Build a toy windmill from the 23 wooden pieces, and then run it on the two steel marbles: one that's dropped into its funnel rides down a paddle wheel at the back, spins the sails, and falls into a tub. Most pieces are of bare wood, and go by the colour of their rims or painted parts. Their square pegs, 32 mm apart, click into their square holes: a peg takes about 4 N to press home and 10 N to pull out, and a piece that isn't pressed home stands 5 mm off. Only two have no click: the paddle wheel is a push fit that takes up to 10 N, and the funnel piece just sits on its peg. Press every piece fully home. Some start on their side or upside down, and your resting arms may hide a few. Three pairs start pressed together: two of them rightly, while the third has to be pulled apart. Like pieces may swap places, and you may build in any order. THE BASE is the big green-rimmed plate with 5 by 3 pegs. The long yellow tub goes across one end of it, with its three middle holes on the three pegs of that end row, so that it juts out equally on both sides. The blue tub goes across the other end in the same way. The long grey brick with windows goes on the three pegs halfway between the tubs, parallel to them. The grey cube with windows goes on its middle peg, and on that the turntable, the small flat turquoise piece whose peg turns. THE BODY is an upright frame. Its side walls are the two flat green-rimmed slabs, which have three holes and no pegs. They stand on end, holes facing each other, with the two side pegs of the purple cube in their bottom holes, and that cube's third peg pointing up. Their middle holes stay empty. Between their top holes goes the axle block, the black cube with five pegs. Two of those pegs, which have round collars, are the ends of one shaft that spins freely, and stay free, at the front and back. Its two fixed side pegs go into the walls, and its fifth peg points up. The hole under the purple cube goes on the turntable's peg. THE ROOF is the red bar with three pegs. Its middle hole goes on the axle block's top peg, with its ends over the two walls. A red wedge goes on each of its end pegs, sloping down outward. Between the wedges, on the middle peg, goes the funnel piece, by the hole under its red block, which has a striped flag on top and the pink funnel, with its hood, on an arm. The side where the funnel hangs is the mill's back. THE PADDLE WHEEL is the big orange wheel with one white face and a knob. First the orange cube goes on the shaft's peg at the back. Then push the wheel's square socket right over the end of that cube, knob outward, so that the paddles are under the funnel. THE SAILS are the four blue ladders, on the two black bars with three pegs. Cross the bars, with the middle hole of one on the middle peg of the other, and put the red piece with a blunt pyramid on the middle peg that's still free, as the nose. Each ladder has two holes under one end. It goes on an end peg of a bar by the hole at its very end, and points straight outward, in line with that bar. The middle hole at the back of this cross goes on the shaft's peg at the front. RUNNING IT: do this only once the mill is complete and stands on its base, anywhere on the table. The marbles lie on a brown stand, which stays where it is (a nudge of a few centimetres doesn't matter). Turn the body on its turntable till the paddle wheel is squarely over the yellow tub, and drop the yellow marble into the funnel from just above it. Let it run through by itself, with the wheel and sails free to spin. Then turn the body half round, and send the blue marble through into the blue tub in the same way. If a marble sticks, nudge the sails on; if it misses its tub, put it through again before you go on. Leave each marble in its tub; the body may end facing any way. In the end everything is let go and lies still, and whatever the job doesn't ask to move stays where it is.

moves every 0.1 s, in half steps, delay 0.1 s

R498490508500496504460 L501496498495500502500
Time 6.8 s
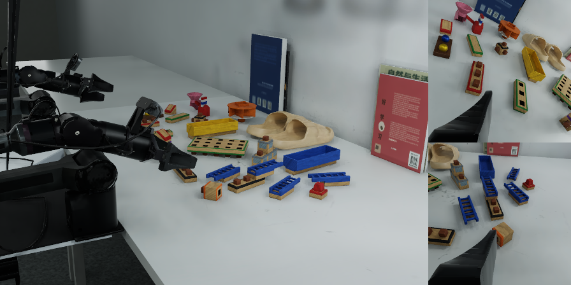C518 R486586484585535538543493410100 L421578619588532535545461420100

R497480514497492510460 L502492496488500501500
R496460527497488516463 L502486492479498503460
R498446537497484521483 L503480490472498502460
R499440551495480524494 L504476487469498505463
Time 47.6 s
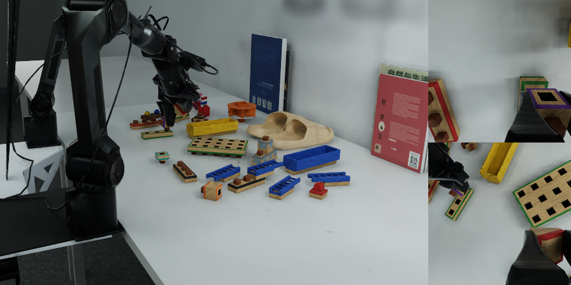C518 R481581565521577561577525442031 L466606620498600500534501406031

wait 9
L500504500
L497506501
L497508501
L497510501
L498510499
L498510495
L502510496
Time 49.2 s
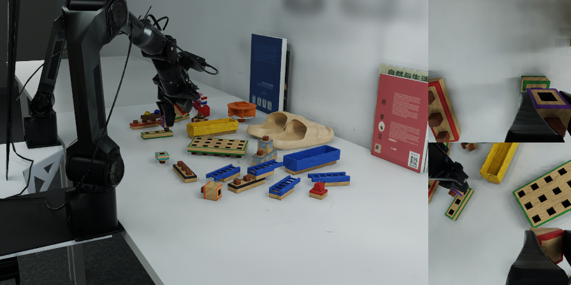C518 R481581565521577561577525442031 L466606620497600500534501406031

L504510500
L504510502
L504510504
L503508504
L498508504
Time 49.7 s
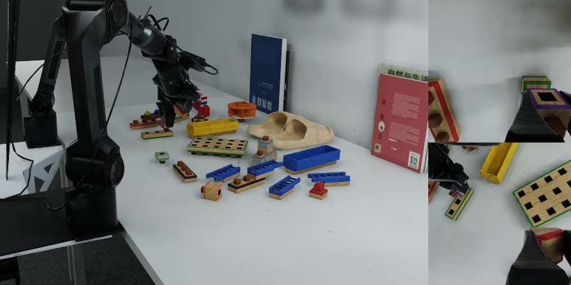C518 R481581565521577561577525442031 L466607620497600500534501406031

L499508502
L499508497
L500508496
L502508496
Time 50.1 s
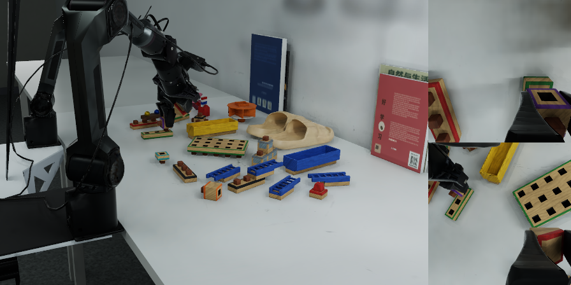C518 R481581565521577561577525442031 L466607621497600500534501406031

L504508497
L503508499
L503508499
L503508499
L503508499
L503508499
L503508499
L503508499
L501506498
L501506498
L503506499
L501506498
L501506498
L501506498
L501506498
L503506499
L501506498
L501506498
L501496498
L500486500
L500484500
L501480498
L501484498
L500488500
L500490500
L500492500
L500490500
L500490500
L500490500
L500490500
L500490500
L500492500
L498494499
L498496499
L496496498
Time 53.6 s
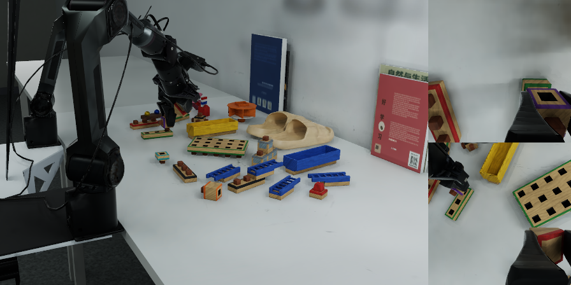C518 R481581565521577561577525442031 L467607621498600500534501406031

L498496499
hold
hold
hold
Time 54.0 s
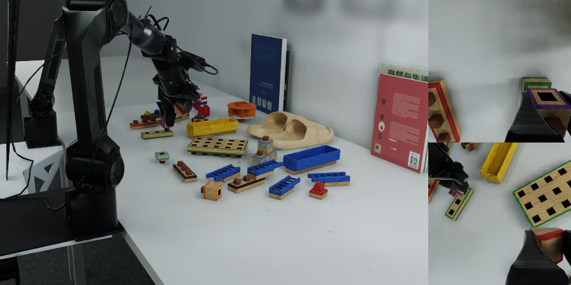C518 R481581565521577561577525442031 L466607621497600500534501406031

hold
L499498497
L500496496
L500498496
L499502497
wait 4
L499504497
L497504496
L496506498
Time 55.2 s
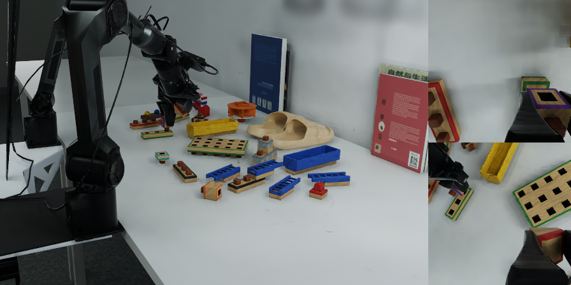C518 R481581565521577561577525442031 L466606620497600500534501406031

L498508499
L502508501
L506506501
L504506502
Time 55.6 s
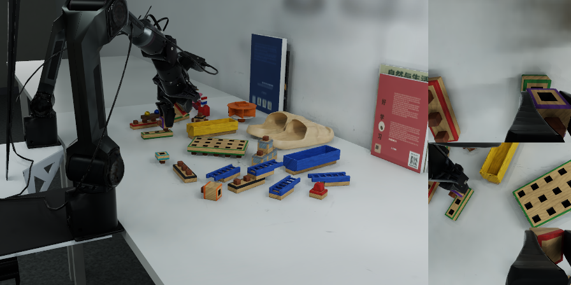C518 R481581565521577561577525442031 L466607620497600500534501406031

L502506505
L498508504
L496508503
L498508499
L501506498
L503506499
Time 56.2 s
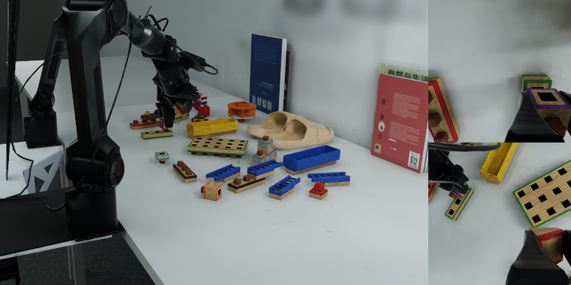C518 R481581565521577561577525442031 L465607620497600500534501406031

L505506498
L504508500
L505508503
L505508503
L505508503
L505508503
L505508503
L504506504
L504506502
L503506504
L501506503
L501506503
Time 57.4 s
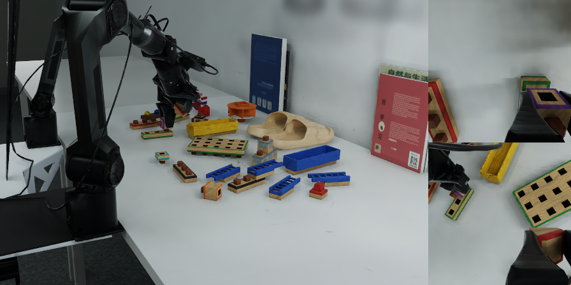C518 R481581565521577561577525442031 L466607620498600500534501406031

L499506502
L498504499
L496494500
L496494500
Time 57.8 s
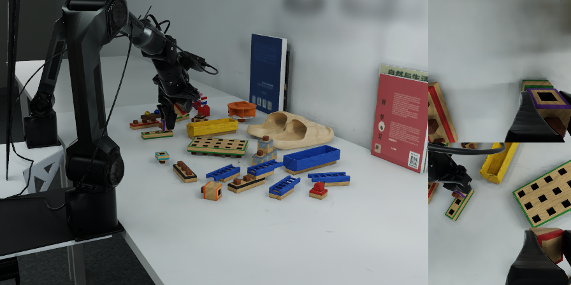C518 R481581565521577561577525442031 L466609620497600500535501406031

L496496498
L496496498
L496496500
L498496499
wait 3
L496508498501500503490
L495518497500502504490
L490528497499502506490
L485538495499502511490
L482540496499502511490
L484536497499500511490
L485532495499500511490
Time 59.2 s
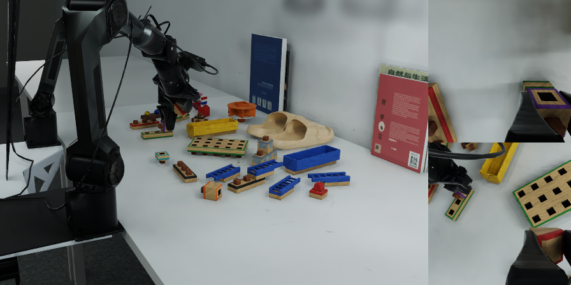C518 R481581565521577561577525442031 L466610620498600500535501406031

L495512497500502504490
L503494499500502500490
L503498499
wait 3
R494506508498496499490 L503500499502500501514
R486512515494492499490 L503500499500500500507
R476520526487484500490 L503500499500500500506
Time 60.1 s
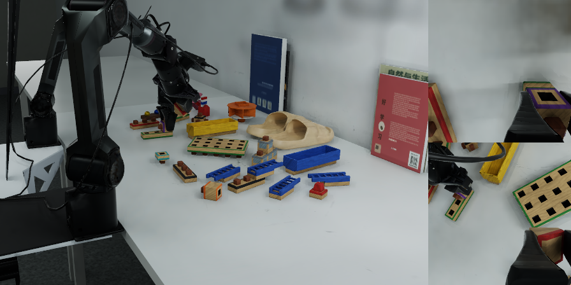C518 R480580565521577561577525442031 L466610620497600500535501406035

R466532532480478499490
R455544538474472498490 L502482501
R446552542471468499490 L500466500
R459542529479476498490 L498470499
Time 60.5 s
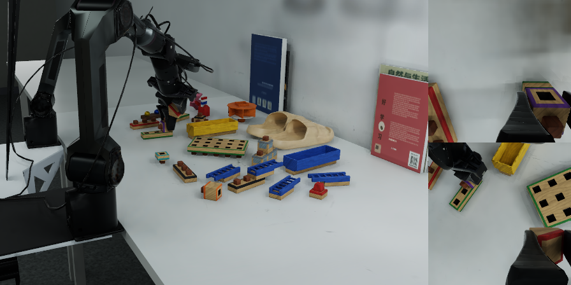C518 R474585572513583554585519451031 L466609620497600500534501406038

R455542527479474498490 L504456511503500495500
R449548531476472499490 L512444521505500489500
R457540524480476499490 L512450521505500489500
R457542519480478499490 L523466545510498485500
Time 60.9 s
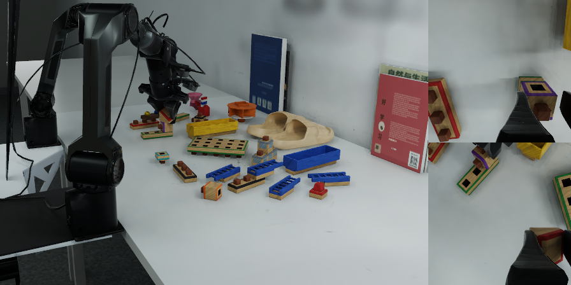C518 R468590577508588548591514460031 L468603621499600500534501406038

R456542516480478499490 L532482567515498478500
R454544520479476498490 L542488583520498474500
R449550517479472498490 L550490589522500469508
R448552515479472498490 L549492591523502467508
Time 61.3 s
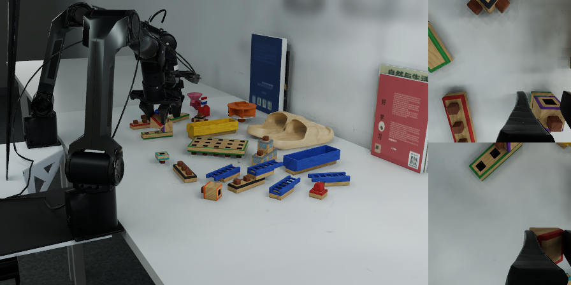C518 R460596581502592539596510472031 L473600631510599508535504407041

R450552511479474498490 L547496590524502469505
R458552508483478498490 L543498590526502470500
R465550503485482499490 L537500592525502472500
R474546503487486498490 L533498587524502474500
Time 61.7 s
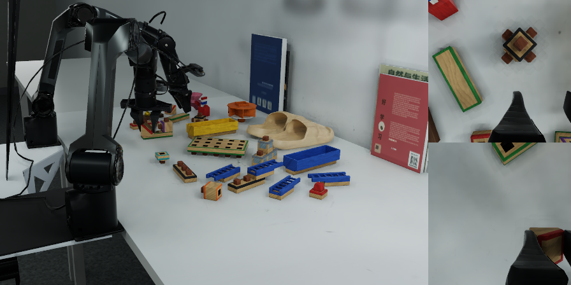C518 R454602583499595531598507483031 L480599643524595519536509407046

R482540500491490500490 L530494588526504475500
R490536497494494499490 L527490589527504473500
R495530497 L524488583526504475500
R496522498 L521484584528506476500
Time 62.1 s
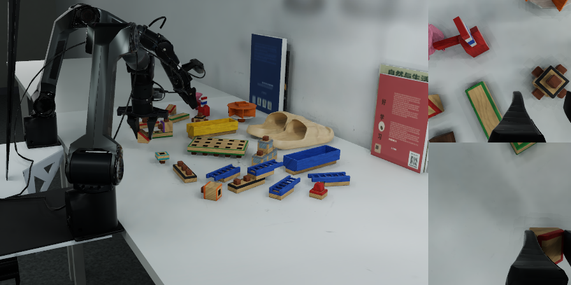C518 R451607583498596527599506487031 L485597657538588530536516408046

R497518496 L520480586530506475500
R497516496 L517482575527506477500
R497516496 L515476574528508474500
R498516495 L513470578531508473500
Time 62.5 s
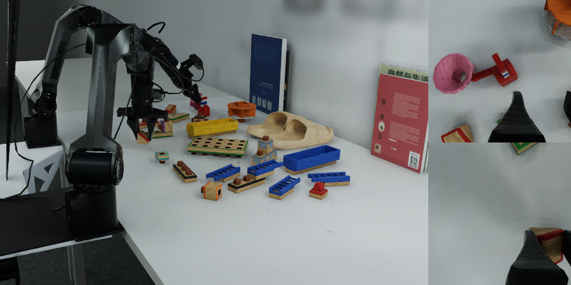C518 R451608583498596528599506487031 L488593671550576542536526410046

R498516495 L510474561525508477500
R497514496 L511472559526512475500
R499510497 L510468556528516471500
R498504499 L511466550527524469500
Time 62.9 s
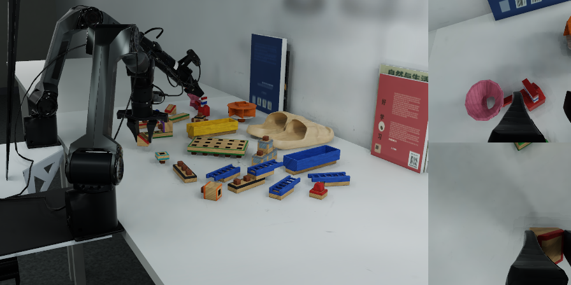C518 R451610583498596526599506487031 L490589681562561549535534413046

L508466538527530469500
L507476508514538471500
L505488485508544475500
L497506461495546482500
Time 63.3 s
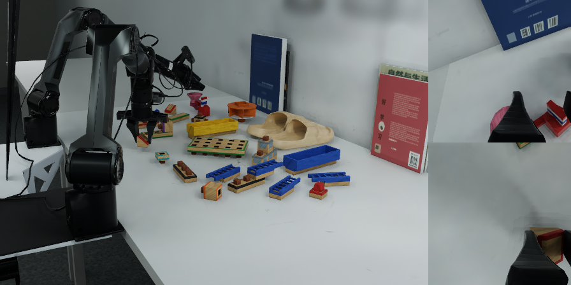C518 R451610583498596526599506488031 L492584686579545543524541412046

L490518444488550488500
L480530432479548492500
L473536424474548498500
L466542421471546504500
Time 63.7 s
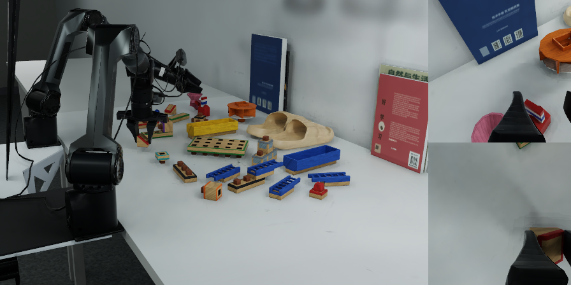C518 R451610583498596526599506488031 L490587677589543518503534406046

L457544419467544508500
L467532441475530506500
L465530445476524508500
L466530447478522509500
